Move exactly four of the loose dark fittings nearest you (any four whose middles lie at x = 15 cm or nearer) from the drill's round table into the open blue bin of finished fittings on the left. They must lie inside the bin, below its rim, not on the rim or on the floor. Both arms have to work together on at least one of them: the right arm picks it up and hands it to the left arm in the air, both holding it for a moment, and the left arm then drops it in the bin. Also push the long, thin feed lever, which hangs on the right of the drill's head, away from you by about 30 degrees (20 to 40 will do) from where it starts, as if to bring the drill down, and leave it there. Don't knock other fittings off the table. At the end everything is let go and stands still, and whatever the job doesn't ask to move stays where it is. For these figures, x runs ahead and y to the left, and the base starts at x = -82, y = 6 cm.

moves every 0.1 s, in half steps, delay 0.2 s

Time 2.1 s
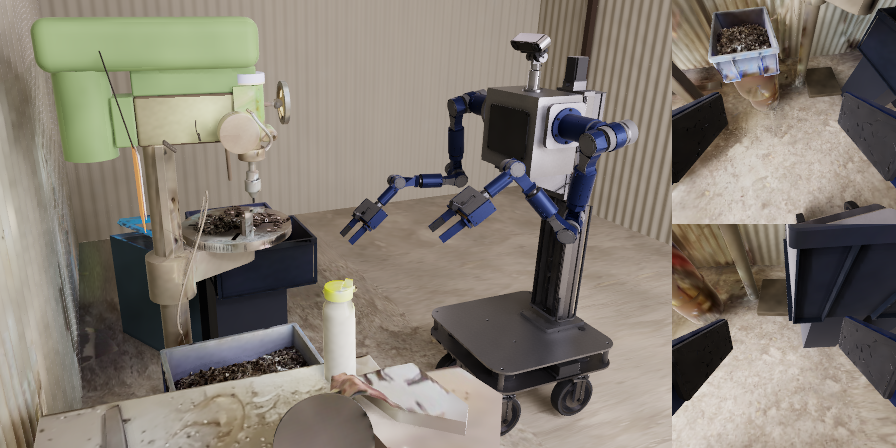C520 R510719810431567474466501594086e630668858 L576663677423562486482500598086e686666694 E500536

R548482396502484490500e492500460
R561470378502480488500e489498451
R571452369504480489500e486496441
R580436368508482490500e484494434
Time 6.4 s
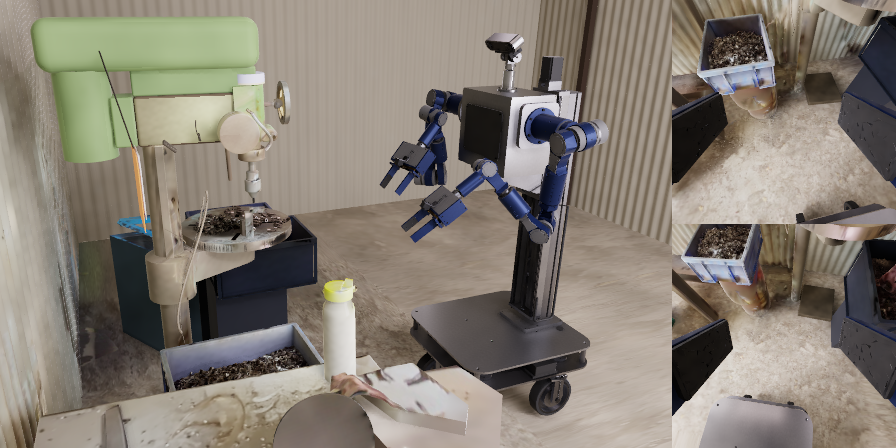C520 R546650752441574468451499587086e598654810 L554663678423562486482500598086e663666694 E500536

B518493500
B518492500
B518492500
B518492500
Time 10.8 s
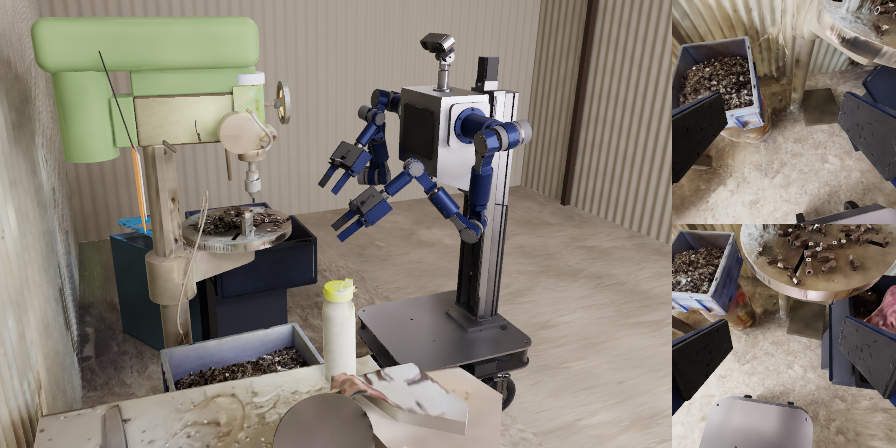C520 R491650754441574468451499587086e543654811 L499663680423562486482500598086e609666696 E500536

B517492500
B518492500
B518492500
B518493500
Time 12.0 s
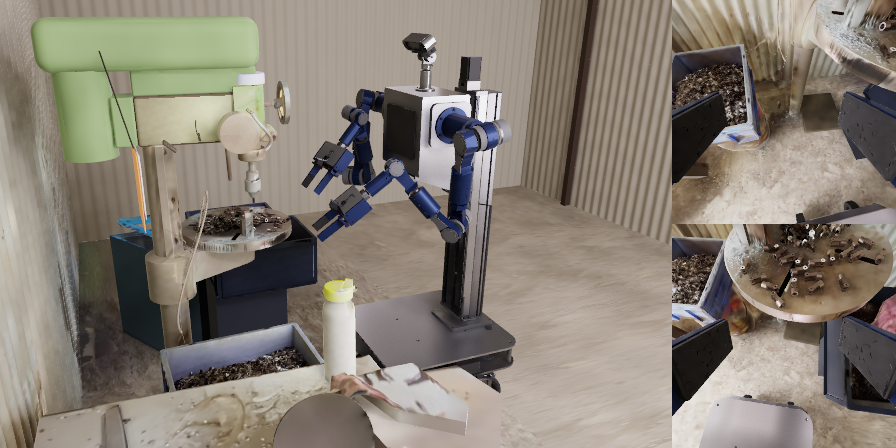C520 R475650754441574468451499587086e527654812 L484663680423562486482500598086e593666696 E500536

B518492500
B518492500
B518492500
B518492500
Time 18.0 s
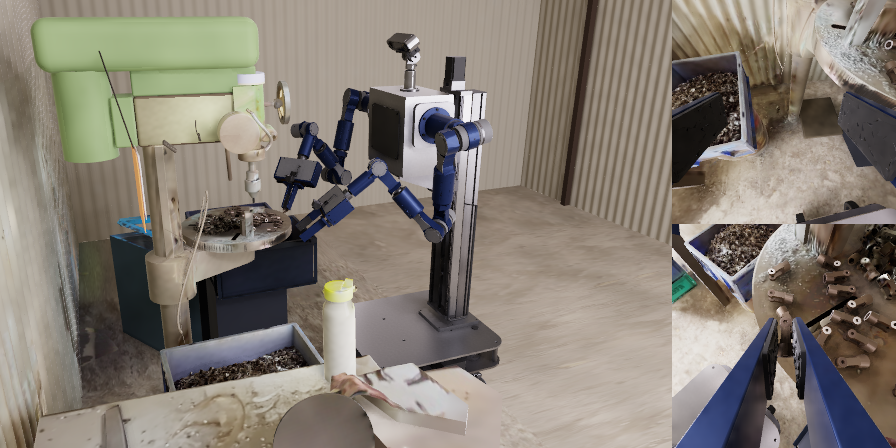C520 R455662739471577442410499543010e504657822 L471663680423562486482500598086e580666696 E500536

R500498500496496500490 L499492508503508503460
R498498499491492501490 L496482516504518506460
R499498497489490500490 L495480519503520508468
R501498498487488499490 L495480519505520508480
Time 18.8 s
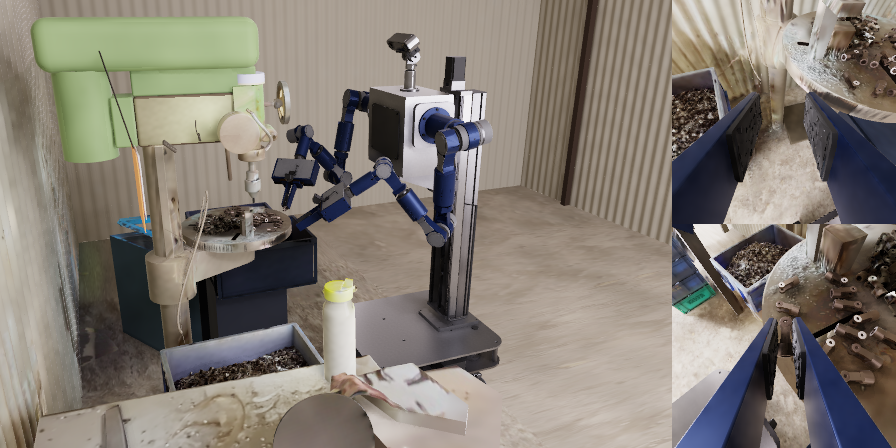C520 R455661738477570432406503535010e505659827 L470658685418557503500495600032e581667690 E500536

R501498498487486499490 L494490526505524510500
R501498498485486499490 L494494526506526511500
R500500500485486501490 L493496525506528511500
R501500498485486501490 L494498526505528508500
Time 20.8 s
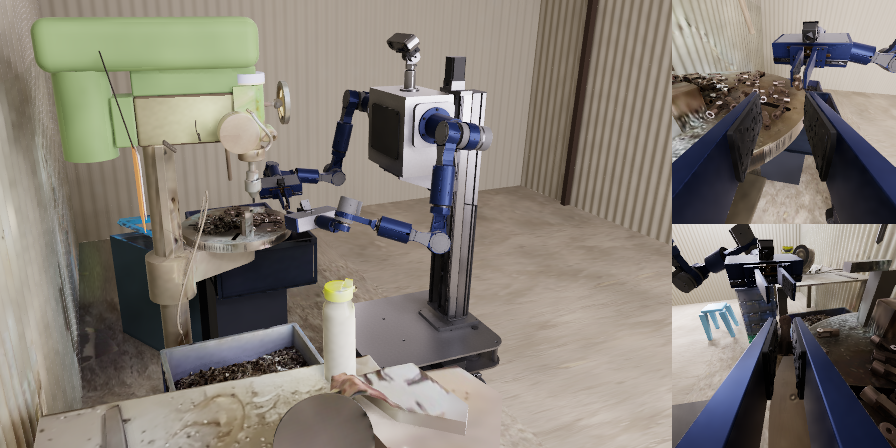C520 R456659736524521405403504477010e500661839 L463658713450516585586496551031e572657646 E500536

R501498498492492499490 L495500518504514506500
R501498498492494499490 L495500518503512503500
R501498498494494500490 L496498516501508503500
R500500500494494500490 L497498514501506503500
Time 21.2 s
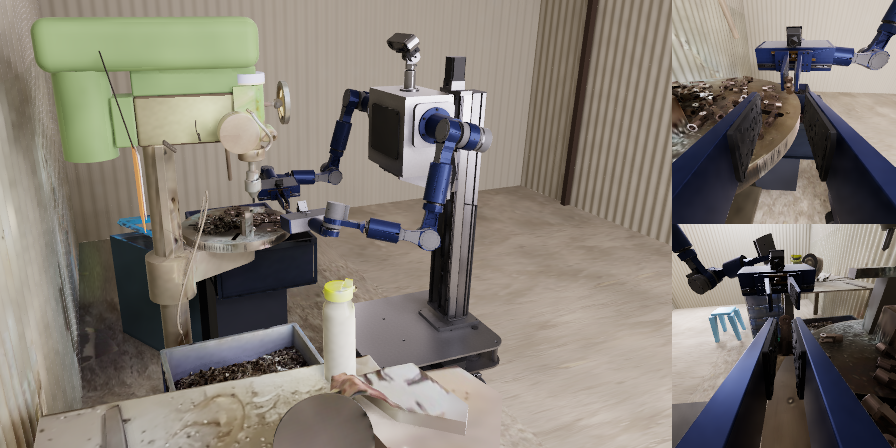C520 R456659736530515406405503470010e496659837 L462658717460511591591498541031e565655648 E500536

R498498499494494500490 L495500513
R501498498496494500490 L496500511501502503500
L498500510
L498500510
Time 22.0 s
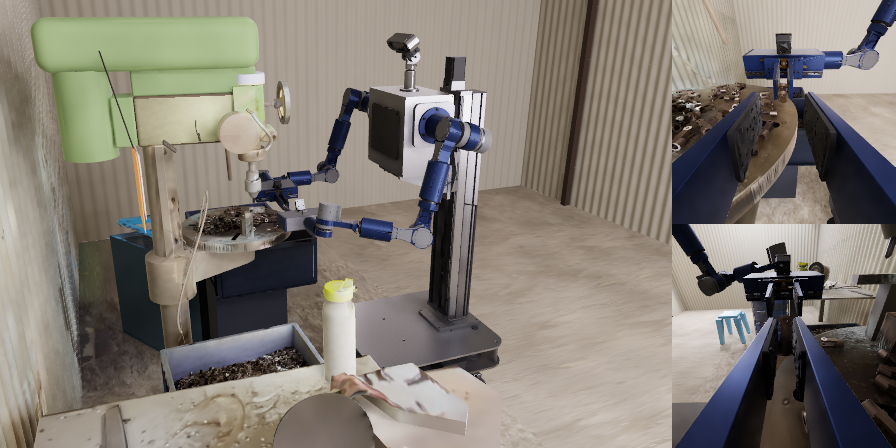C520 R455659737535511407406501465010e493658836 L461658722464509593593500537031e560655651 E500536

L497500507
L497500507
L497500507
R501500498 L498500510
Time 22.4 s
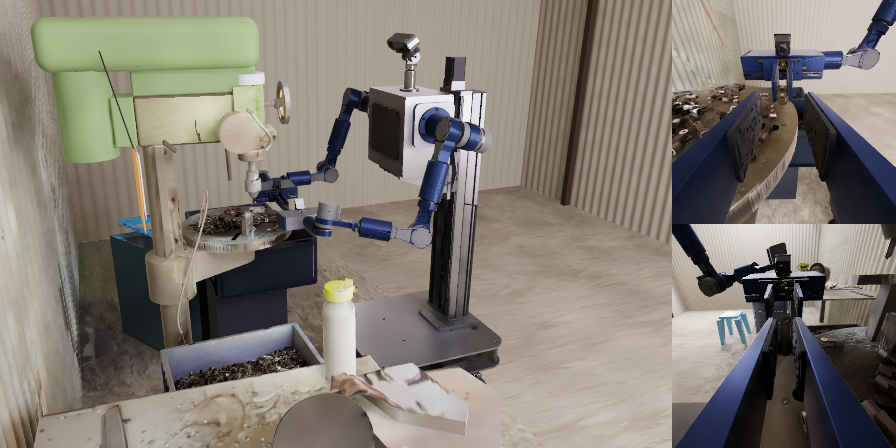C520 R455659737536510407407501464010e493657836 L460658724464509593593500537031e560655652 E500536

L498500510
L497500507
hold
hold
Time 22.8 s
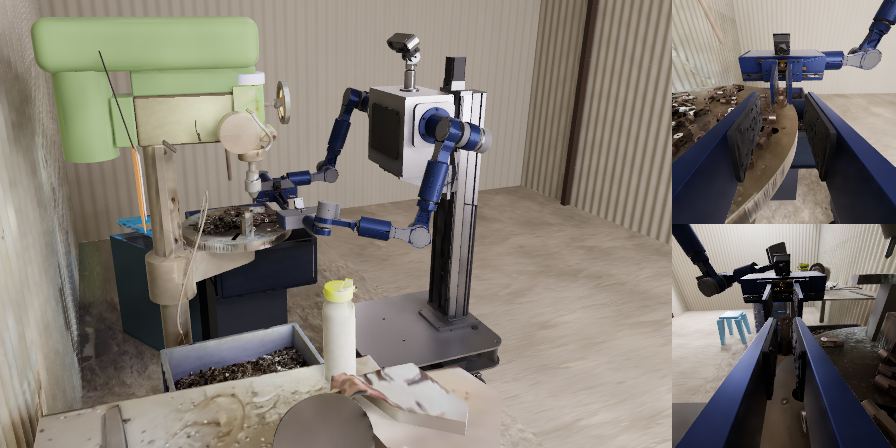C520 R455659737536510407407501464010e493657836 L460658726464509593593500537031e559655653 E500536

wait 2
L492500514
L488502525
L488502525
L492500514
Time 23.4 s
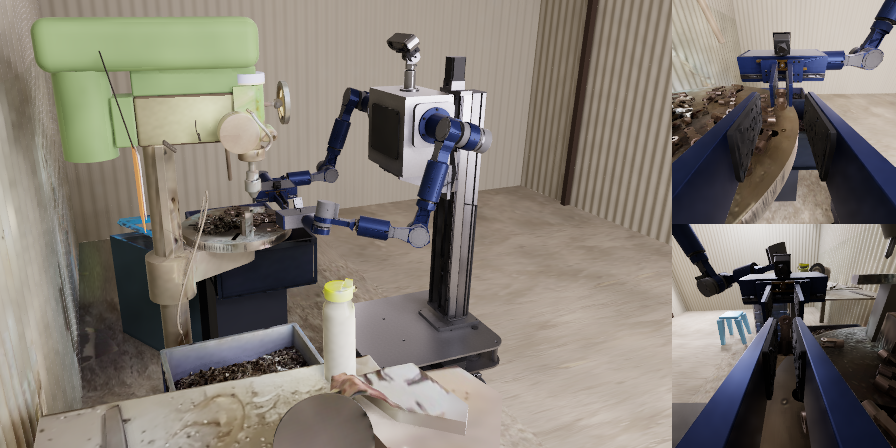C520 R455659736536510407407501464010e493657836 L459658727463509593593500537031e559655654 E500536

L496500511
L495500513
L495500513
L494500511
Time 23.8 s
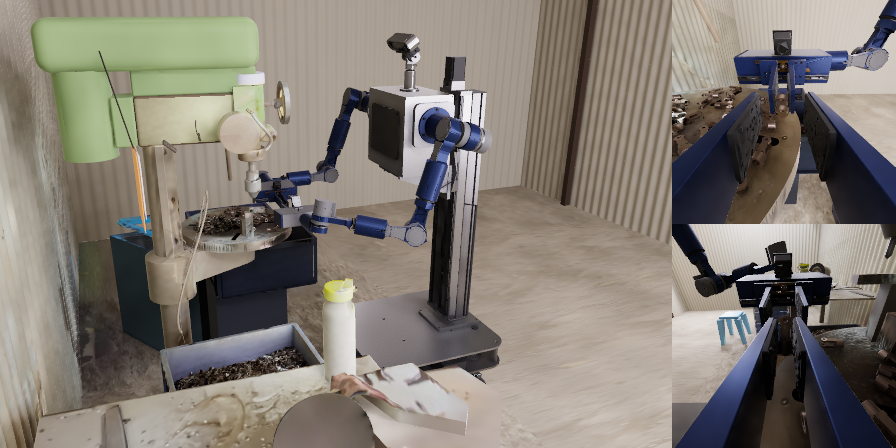C520 R455659736536510407407501464010e493657836 L457658732464509593593500537031e557655657 E500536

L495500507
L498500506
L497500507
L497500507
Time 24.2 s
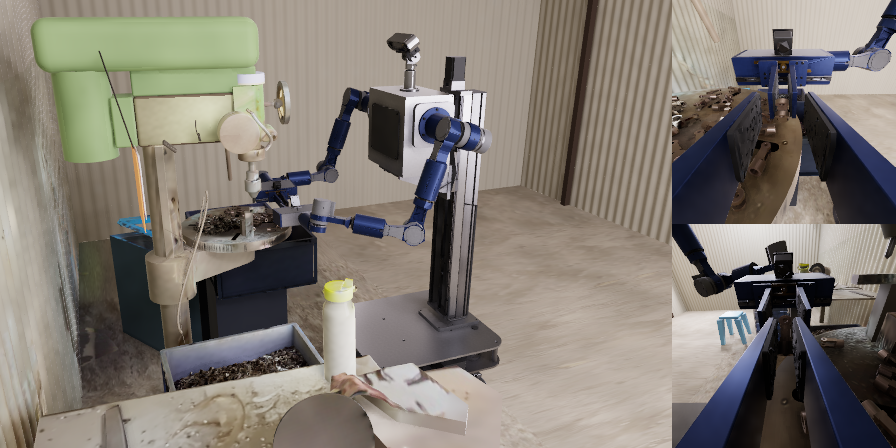C520 R455659736536510407407501464010e493657836 L456658734464509593593500537031e556655658 E500536

L498500506
L499500504
L499500502501500498469
L499500502501500498469
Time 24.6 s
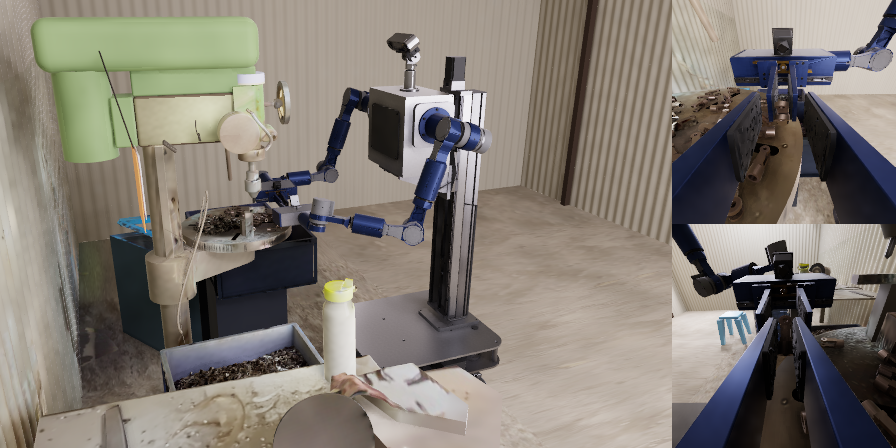C520 R455659736536510407407501464010e493657836 L456659735464509593593500537031e555655659 E500536

L500500500500500500491
L500498500500500500491
L500498500500500500491
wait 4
R498500499500500500516
R498500499500500500516
R500498500500500500506
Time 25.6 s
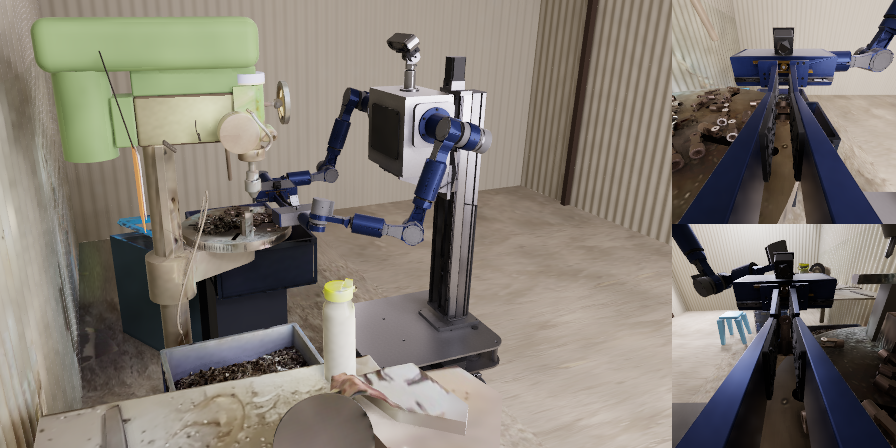C520 R455659737536510407407501464015e493657836 L456659735463509593593499537009e555655659 E500536

hold
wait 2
R496500511 L505500493
R491500522 L509502486
R490500526 L512502485
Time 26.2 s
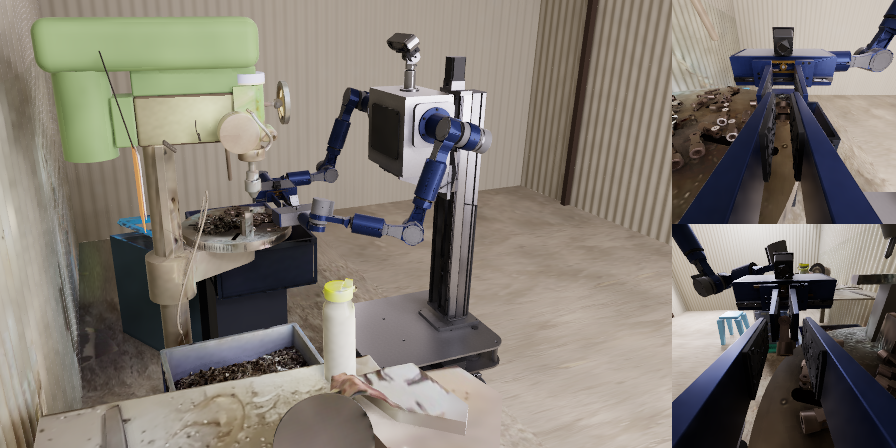C520 R455659736536510407407501464026e492657836 L456659735463509593593499537009e555655659 E500536

R491500522 L509500486
R487494517500508500500 L511500483498498499491
R482488513503516499500 L513502477499496497491
R485488511503516499500 L512502479499496497491
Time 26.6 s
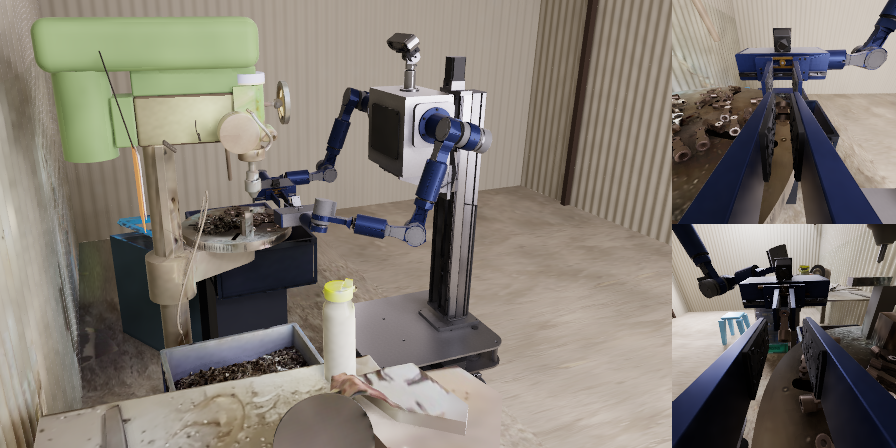C520 R454658740536509407407501464026e492657838 L457659733463509593593500537009e557655658 E500536

R485488511503518499500 L512502479498492495492
R482488513504520500500 L511502476496488494492
R485490511504518501500 L510504480496490494491
R485488511503520499481 L509504478496490494491
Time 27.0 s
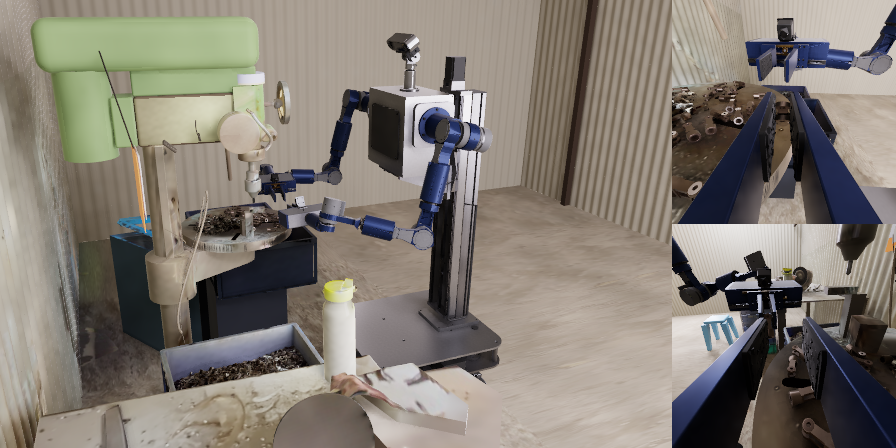C520 R450654743523510403403502477026e498661840 L460658727459512590591497542009e563657655 E500536

R483486511503522497481 L510504474494488493491
R486488510503518499500 L509504478494490493492
R485488511504520500500 L508504479494488493491
R482486513504524500500 L509504476494486493491
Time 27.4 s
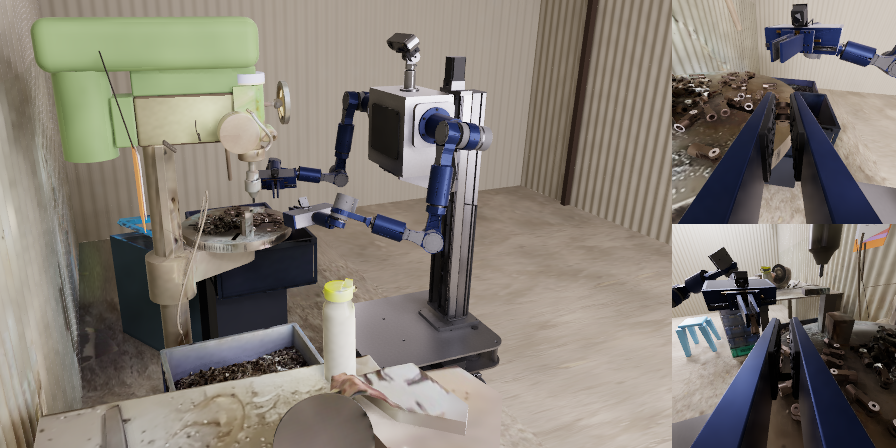C520 R446652746510513401400503491006e504663842 L462658723453516587587495548009e569659652 E500536

R485488511502522501500 L509504478496488494491
R485488511503522499500 L507504477497488492492
R482486513505526498500 L507504475495486492491
R485488511504522500500 L507504477494488493492
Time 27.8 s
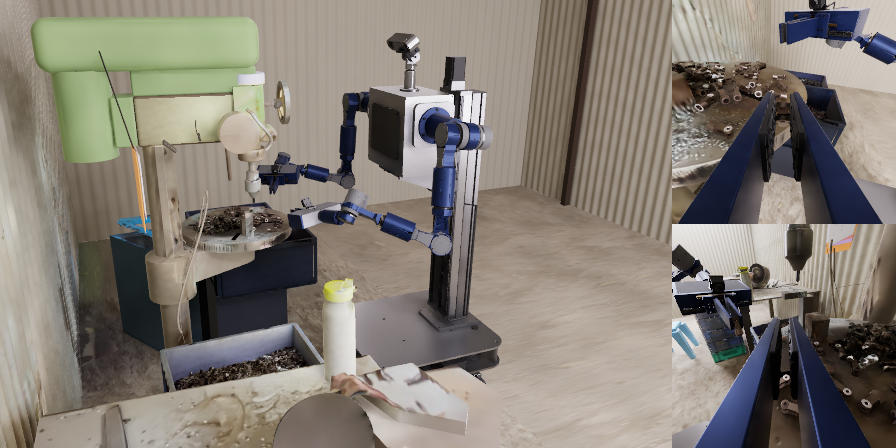C520 R442649748492515402400503509005e512666842 L464659717445523581581492557009e575660650 E500536

R485488511504522500500 L507504477494486493492
R481486512505526498500 L506504474493484491492
R485488511503522499500 L506504479494488493492
R485488511503522499500 L505502476494488493492
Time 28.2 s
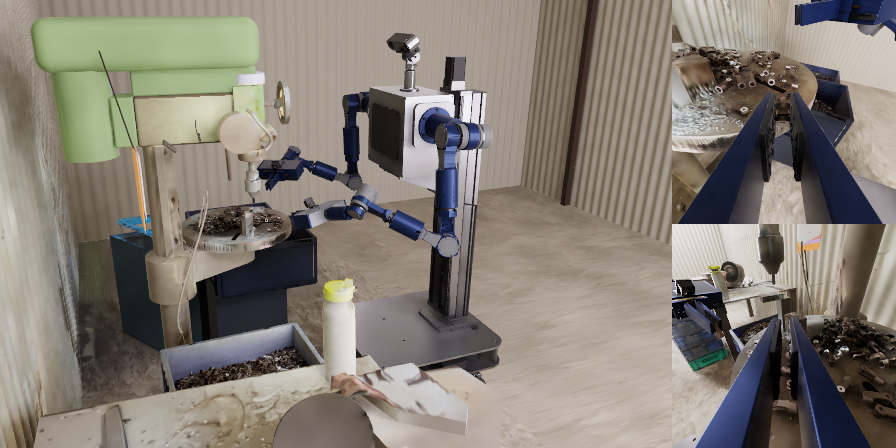C520 R439646751474519405404504527005e519667840 L465660712439530573574489566009e580661650 E500536

R482488513504526500500 L504504474495484492492
R485488511504524500500 L505504476494486493492
R484488513503524499500 L505506476493486491492
R482486514503526499500 L504502474493484491492
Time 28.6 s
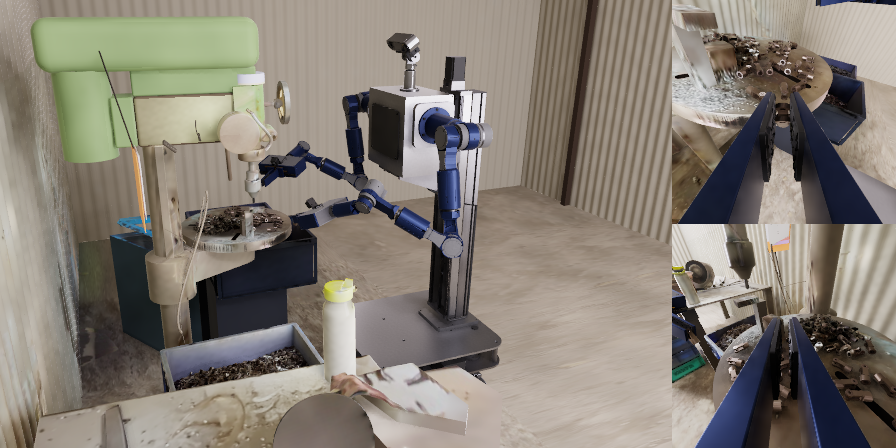C520 R435644754459522412410503543005e525667836 L466661707434536566567488574009e583662650 E500536

R485488511503522499500 L504502478494486493492
R484488513504520500500 L502504477496486494492
R482490514504524500500 L502504473495486492492
R482490513503522499500 L502502477495488492492
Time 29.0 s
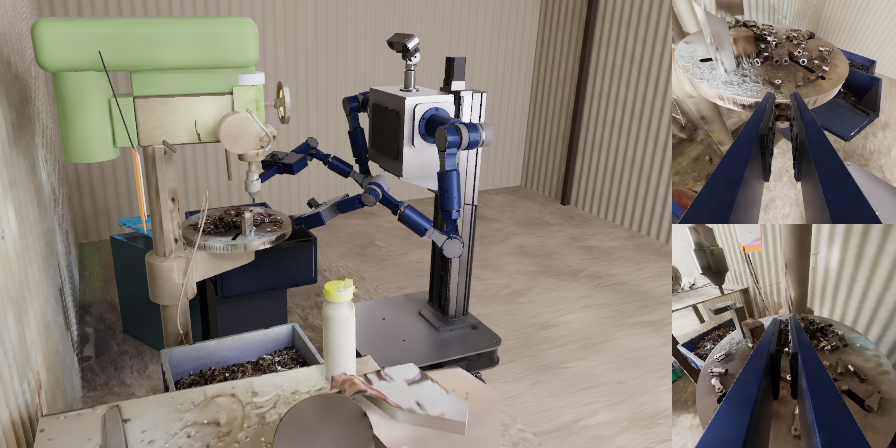C520 R432641756444524421419503558005e532665829 L467661702430543556558488581009e584663653 E500536

R482490513503520497500 L502502477494486493492
R481490516503522499500 L502502473495484492492
R484490513503520499500 L502502477495488492492
R482494513503520499500 L502502477494488493492
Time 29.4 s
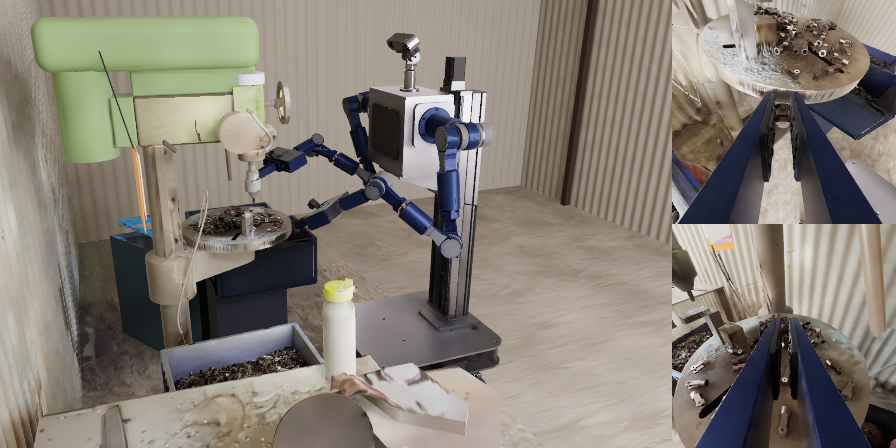C520 R428639759432527432430502571005e538661820 L468662697427550547548488587009e584664656 E500536

R482492514503520499500 L500502472494486493492
R484494513503516499500 L500502477496488494492
R484494513503514499500 L500502478496488494492
R484496513503514499500 L500502478496490494492
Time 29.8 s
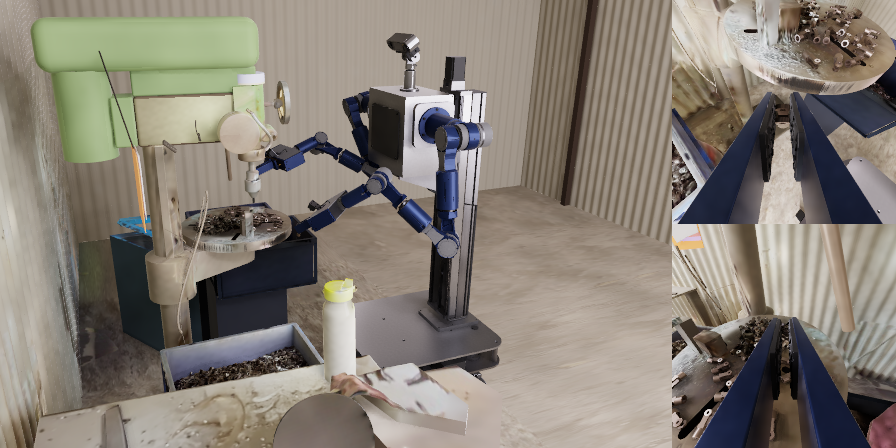C520 R423637763422529445443500582005e543655811 L468664691426557536537489592009e582665659 E500536

R485496511500512500500 L501500481496490494492
R488498508500508500500 L499502485498492495492
R488500508 L499502487497494497492
R490500509 L499502485497494497492
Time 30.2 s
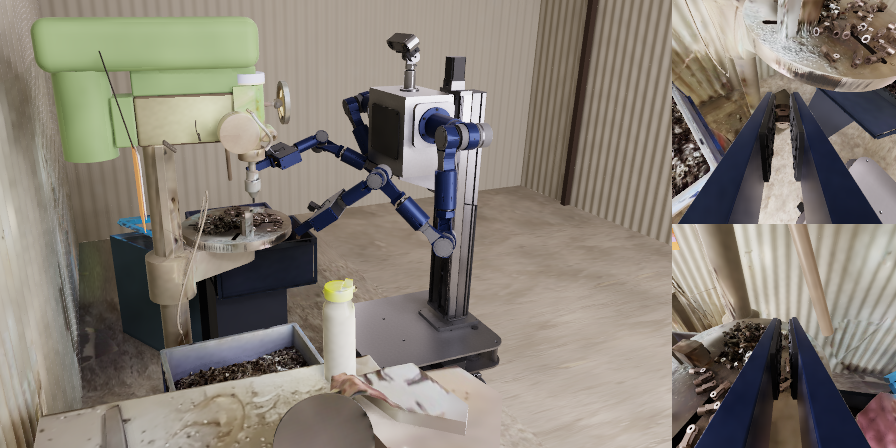C520 R420636766417530453451499587005e545652807 L469664686426561529529491595009e579665660 E500536

R491500507 L499500487499494497492
R492498505 L500500489499494497492
R493500506 L500500489497496497492
R493500506 L500500489499496497492
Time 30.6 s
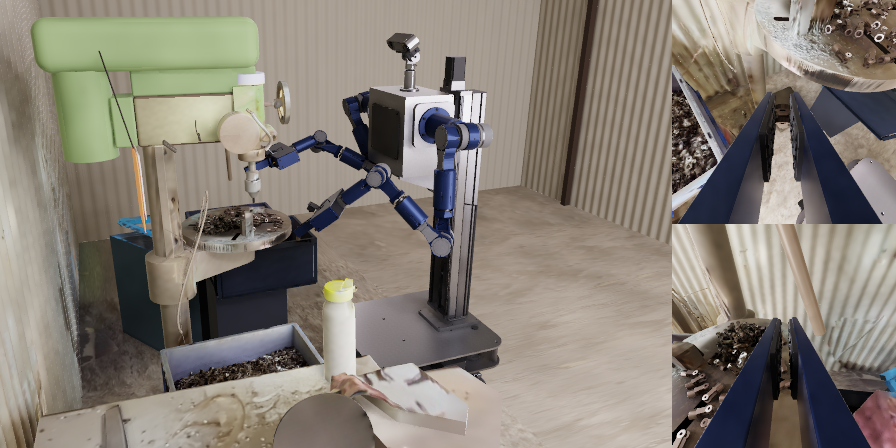C520 R418637768416530455452500588005e544652806 L468664683426563524524491597009e578664661 E500536

R494500504e496496494 L500500494
R494500504e498496495 L500502494498496499492
R494502504 L499502491
R493500506 L499500491499496497492
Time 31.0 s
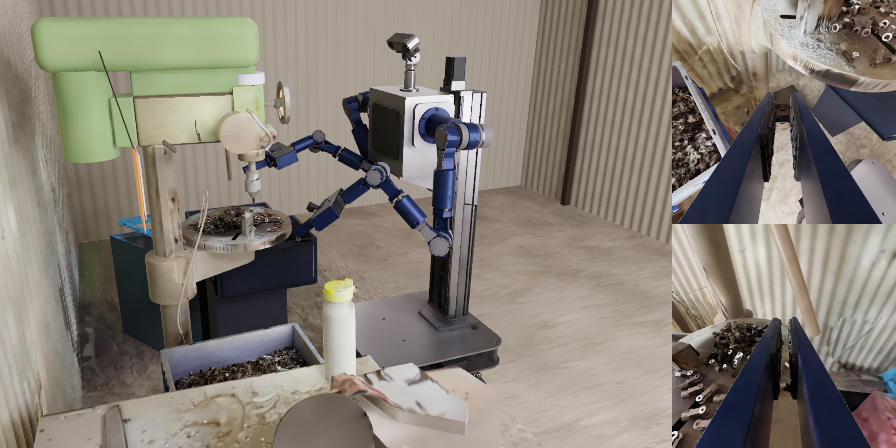C520 R416637769416530455452499588005e542652806 L468664682426564521522492597009e576664661 E500536

R493500506 L499500491
R492502505 L498500489499496497492
R492502505 L499502491
R494502504 L499500491498496499492
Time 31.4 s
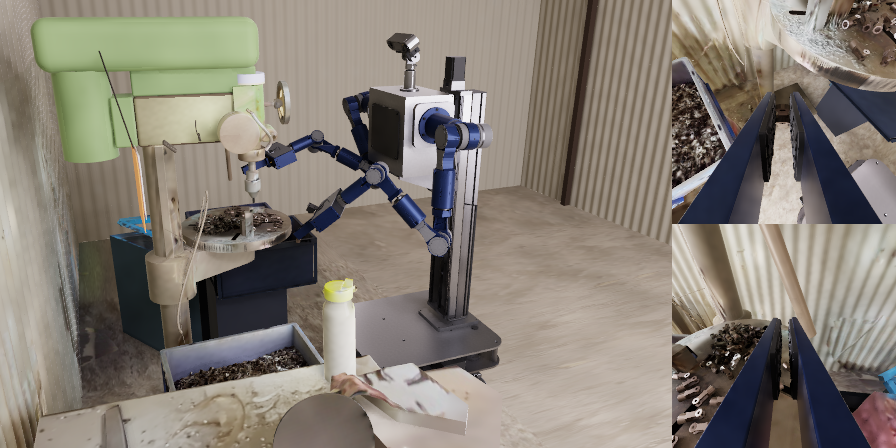C520 R415637770416530455453500588005e541652806 L468665680427566519519493598009e576664661 E500536

R494502504 L501500492496496499492
R497500503 L500500496
hold
hold
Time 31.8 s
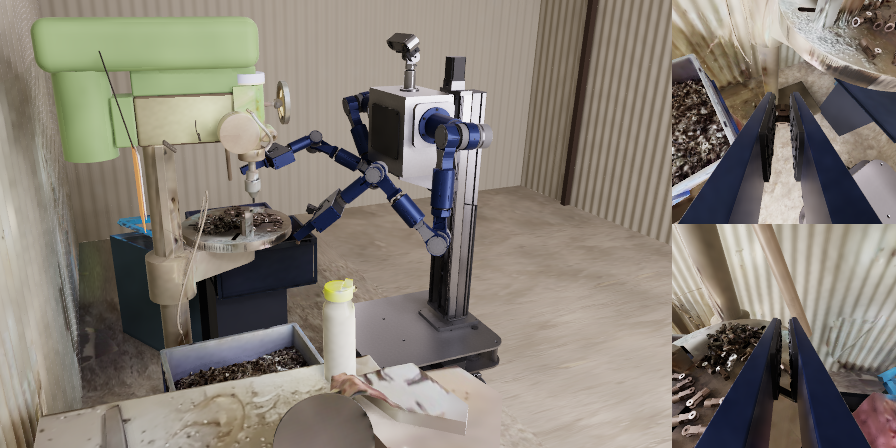C520 R414637771416530455452500588005e540653806 L468665678427567516516494599009e575664661 E500536

hold
L496502499e498500499
L488510493e496498499
L475522488496502499492e493496497
L463534479494502498492e486494497
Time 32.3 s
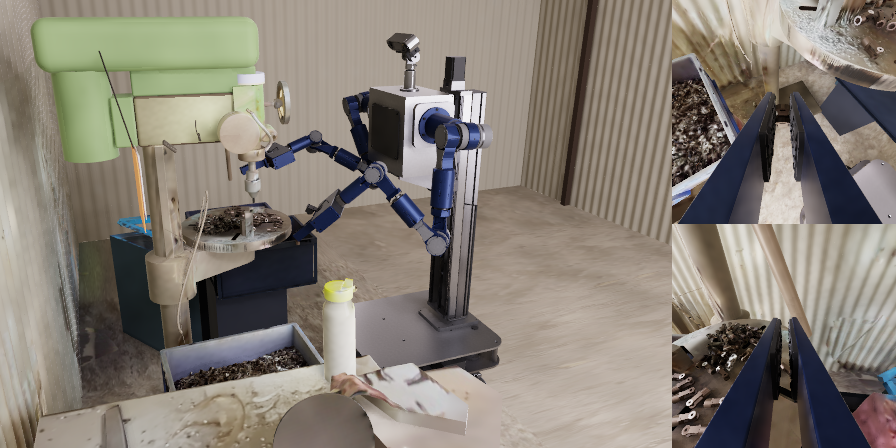C520 R414637771416530455452500588005e539653806 L468666677428567515516495599009e574664661 E500536

L455542472494500498492e484494496
L449552466493500495492e481492495
L444560455493500495492e477490493
L443566446494500498492e479490494
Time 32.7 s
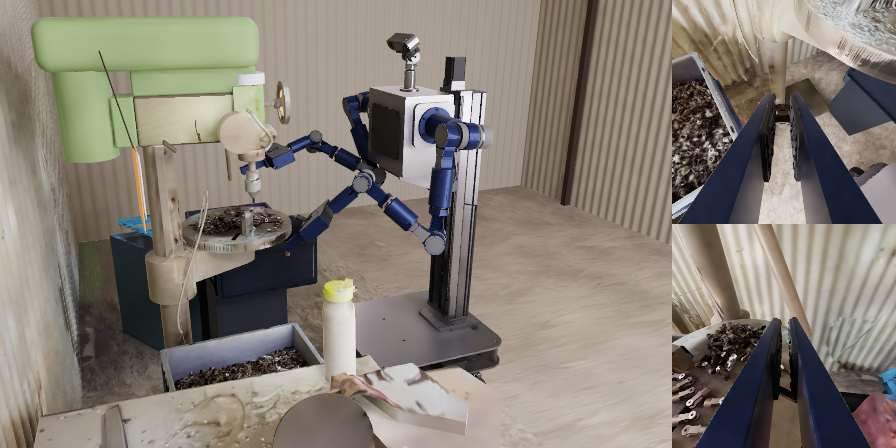C520 R414637771416530455452500588005e539653806 L461673673429569513516498599009e573663660 E500536

L444572438494498498492e479490494
L449578431497496497492e475488493
L457580428499496497492e475486493
L465582424499494497492e476486495
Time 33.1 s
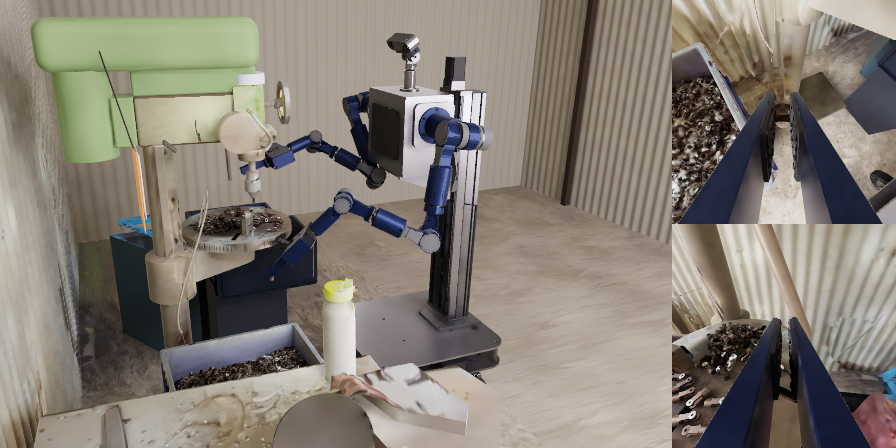C520 R414637771416530455452500588005e539653806 L447690659431572509515503599009e567660659 E500536

L473582424501492498492e474486494
L482580425503490499492e477486493
L491578428503490499492e476486495
L499574435501490498492e478486496
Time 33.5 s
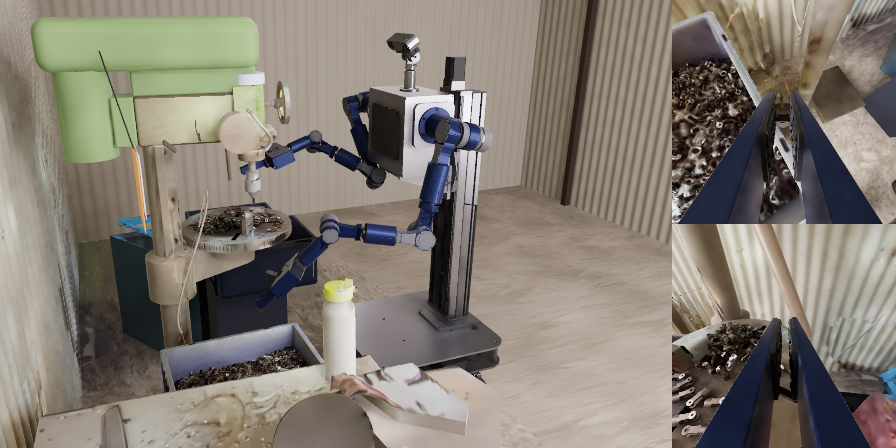C520 R414637771416530455452500588005e539653806 L441709642432573505511503599009e562658658 E500536

L504566444503490499492e481486495
L508558452503490499492e482488495
L509550459501490498492e484490496
L511542470501492498492e488492498
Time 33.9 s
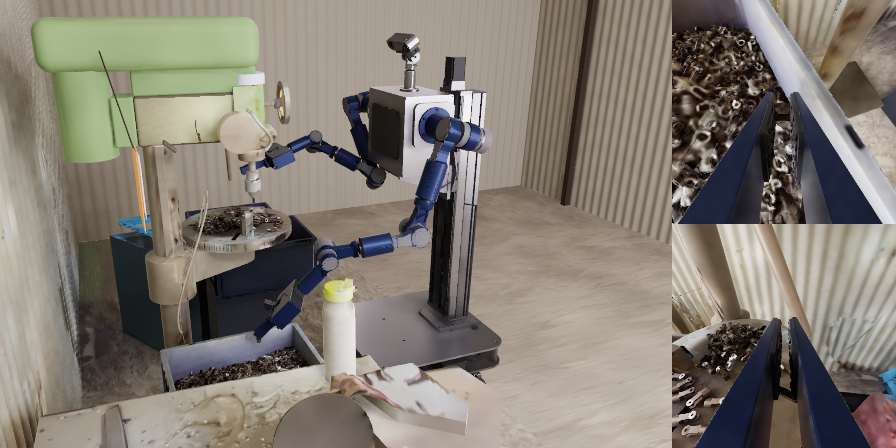C520 R414637771416530455452500588005e539653806 L441725629433574501503502600009e558655657 E500536

L508528479e492494499
L504516489e496496500
L501504496e500500500
hold
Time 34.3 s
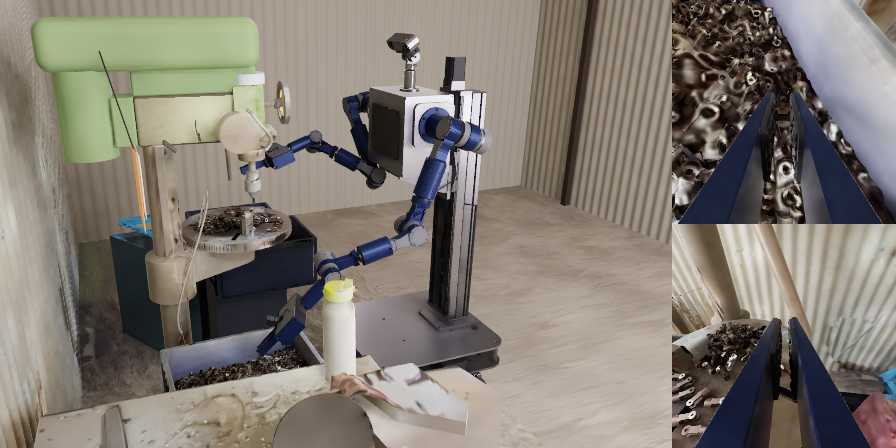C520 R414637771416530455452500588005e539653806 L443733623434575498499501600009e556654656 E500536

hold
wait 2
R488504498 L500498500500498500516
R479506494 L500498500500498500516
R475506493501502498500 L500496500500500500505
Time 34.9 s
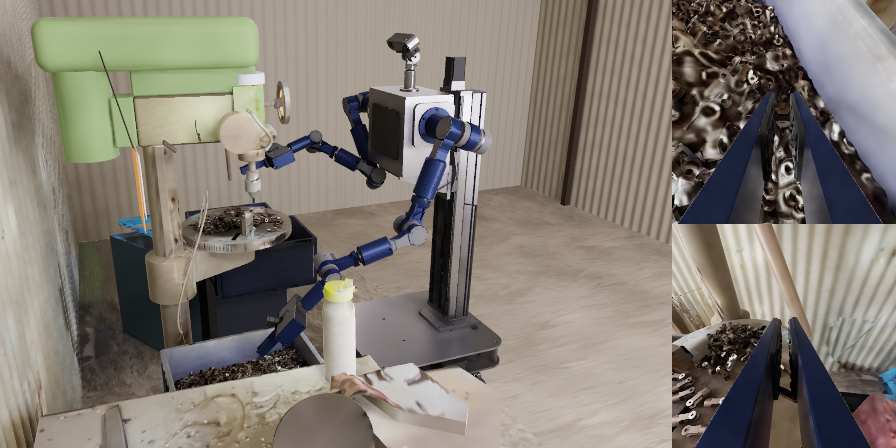C520 R414637771416530455452500588005e539653806 L443734622434575498498501600009e556653656 E500536

R477504493 L500496500
R481502495 L501486503
R481502495 L503474503
R481502493 L502472501
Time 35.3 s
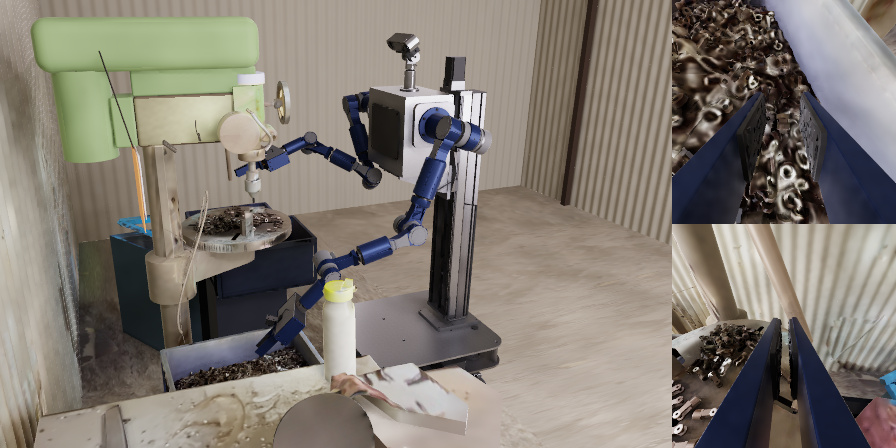C520 R409639769416531455452500588005e535653805 L443732623433574498498501600024e556654657 E500536

R483502494 L503474503
R484500496 L503478503
R482500495 L505478504
R479500492 L506476507
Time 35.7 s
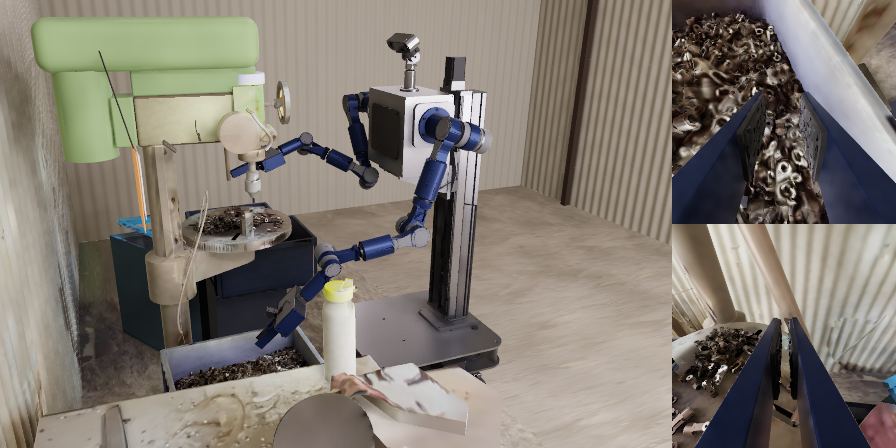C520 R405640767416531455453501588005e532652804 L443726623433574498498501600024e558655658 E500536

R475500493 L508476507
R475500493 L508476507
R481498495 L506480507
R479498494 L506480507
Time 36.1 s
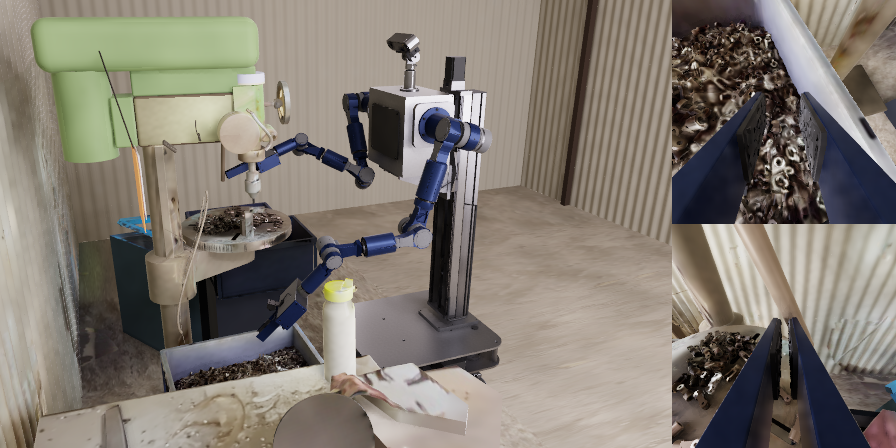C520 R400640766416531455453501588005e527652803 L444721625433574498498501600024e560657659 E500536

R476496491 L507476509
R476496491 L509476510
R475496493 L509476510
R479496494 L508480507
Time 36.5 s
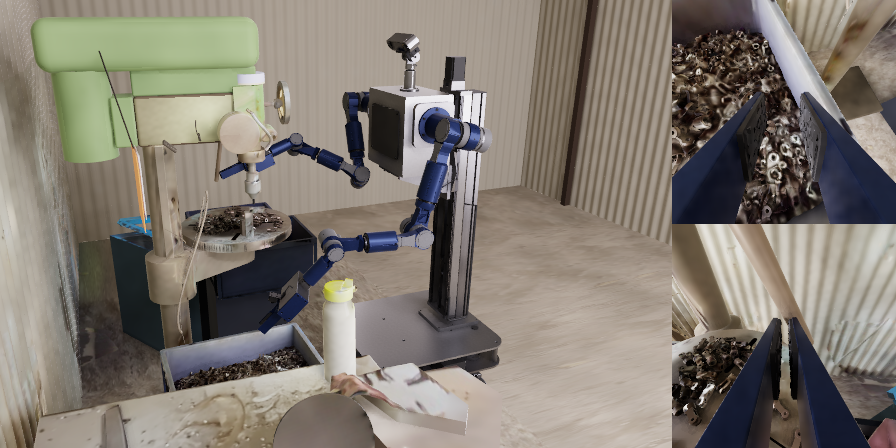C520 R395640764416531455453500588005e523651802 L445716628433574498498501600024e561658661 E500536

R479494494 L508482507
R475494493 L509480510500496500500
R475494493 L509476510
R475492493 L509476510
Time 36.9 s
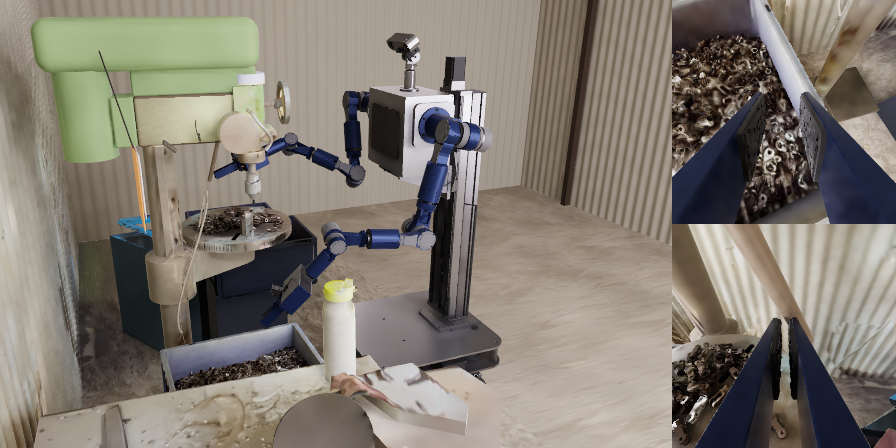C520 R390639763416532455453500588005e518649802 L447711630433574498498501600024e563659663 E500536

R479492494 L508482507
R481494495 L510482508501496498500
R479492492 L511478511
R479490492 L509478510
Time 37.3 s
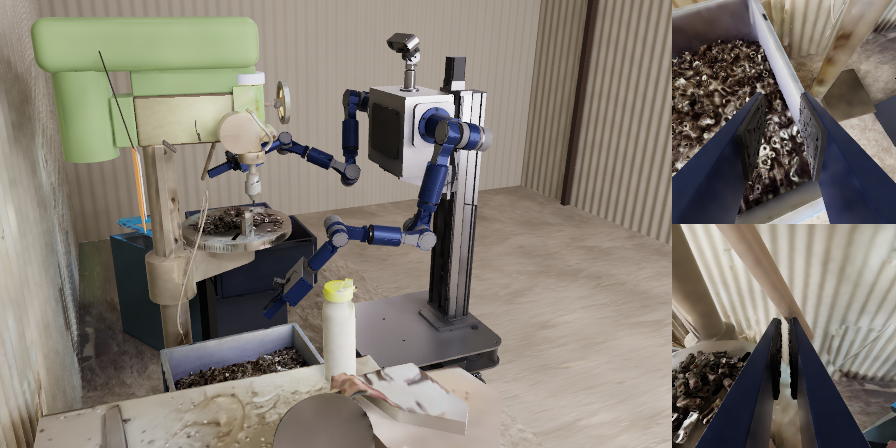C520 R386638761417532455452500588005e514648801 L448707632433574498497500600024e564660666 E500536

R479490494e477496504 L511478511500496500500
R482492495e480498507 L510482508
R488496498 L509482510
R490496498 L511480511
